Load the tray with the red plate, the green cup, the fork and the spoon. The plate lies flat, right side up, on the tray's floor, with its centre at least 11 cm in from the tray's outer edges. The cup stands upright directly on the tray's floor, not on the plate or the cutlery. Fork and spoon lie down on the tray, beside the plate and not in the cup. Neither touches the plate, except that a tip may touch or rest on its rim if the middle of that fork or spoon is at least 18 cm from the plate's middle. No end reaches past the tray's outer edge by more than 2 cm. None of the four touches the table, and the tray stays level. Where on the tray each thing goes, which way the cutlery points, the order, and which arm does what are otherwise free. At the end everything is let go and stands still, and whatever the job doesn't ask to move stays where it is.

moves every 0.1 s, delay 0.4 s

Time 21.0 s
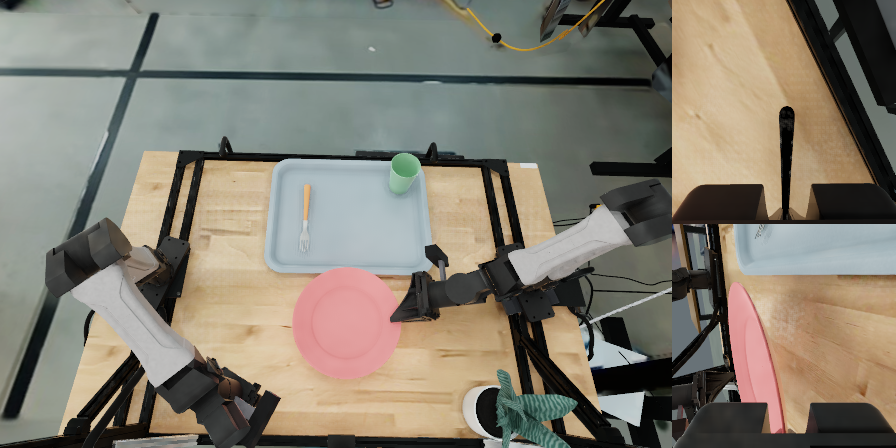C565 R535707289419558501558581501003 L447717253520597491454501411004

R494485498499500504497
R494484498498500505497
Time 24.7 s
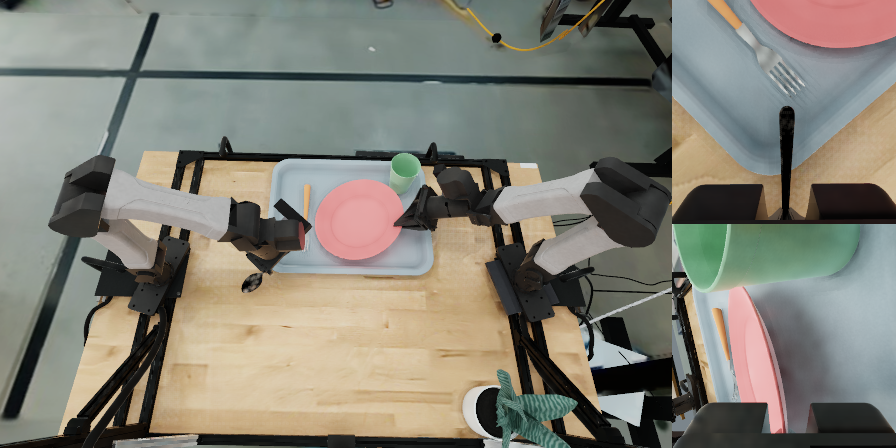C565 R541717353429566524564575482004 L463713327513597519583501444004

R517527489493499492497 L512521559501474500497
R518528487492499491497 L514529551502480498497
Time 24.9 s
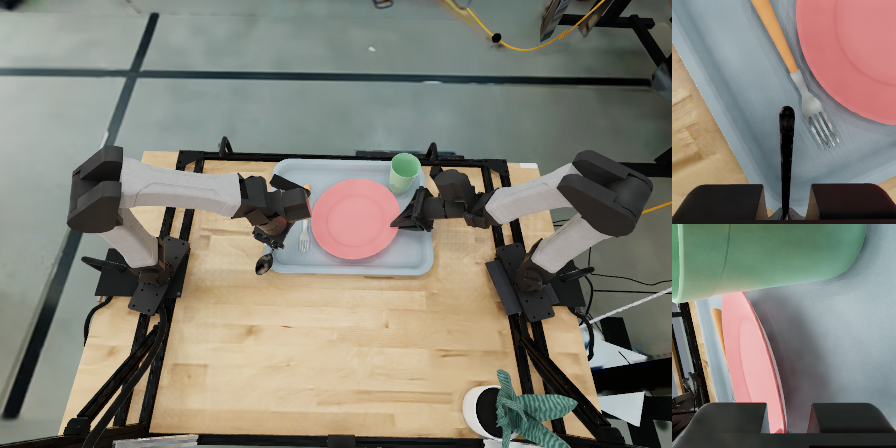C565 R539719354427563525562577484004 L466713341508597522594500466004

R519528487492499491497 L506540529501489500497
R519527487492499491497 L500546512500495501497
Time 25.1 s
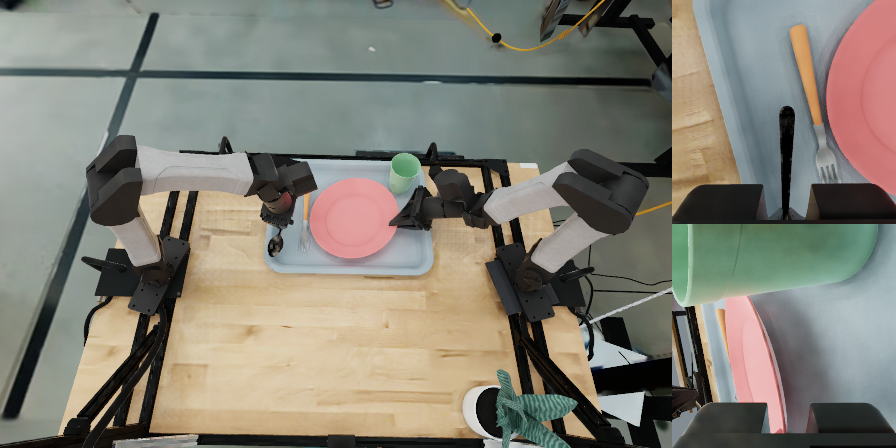C565 R539718354426562525561578486003 L469713353504597524599500485004

R519527486492499491497 L499535502
R519527486492500491497 L497525497
